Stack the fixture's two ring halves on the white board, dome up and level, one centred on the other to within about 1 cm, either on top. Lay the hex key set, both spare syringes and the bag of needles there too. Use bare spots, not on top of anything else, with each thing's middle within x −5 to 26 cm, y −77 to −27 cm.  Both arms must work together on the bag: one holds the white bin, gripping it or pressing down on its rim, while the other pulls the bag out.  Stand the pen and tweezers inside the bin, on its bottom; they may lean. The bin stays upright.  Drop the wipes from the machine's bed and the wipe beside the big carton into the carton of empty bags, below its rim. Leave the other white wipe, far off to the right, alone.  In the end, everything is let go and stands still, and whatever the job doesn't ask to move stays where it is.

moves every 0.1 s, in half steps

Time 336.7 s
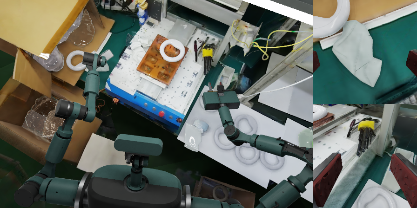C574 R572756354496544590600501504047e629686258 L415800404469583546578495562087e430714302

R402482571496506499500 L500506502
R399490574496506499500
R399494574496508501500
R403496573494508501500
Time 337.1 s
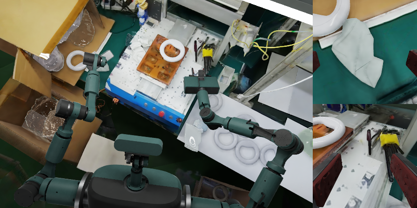C574 R551753370502547588600500497047e604683273 L415800404468583546578495562087e430716303

R402498571494506501500
R413496562496506501500
R424498552496506501500
R447498539
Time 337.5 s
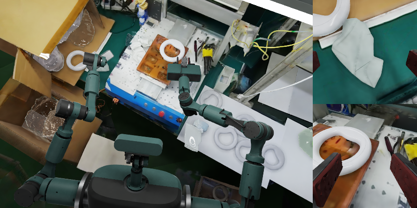C574 R534752383506549587600500493047e585687280 L415800404468583546578495562087e430716303

R463500523498502502500
R483500510
R494500503
hold
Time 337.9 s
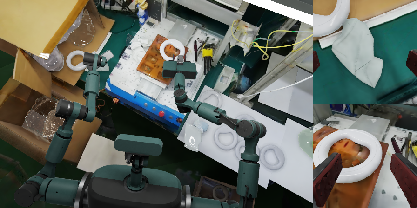C574 R531752386506550586600501492047e580689282 L415800404468583546578495562087e429716303

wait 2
R508506515 L494526503
R514512530 L489554506498502502500
R522522548 L488578504496504502500
R531528565 L488592502496504502500
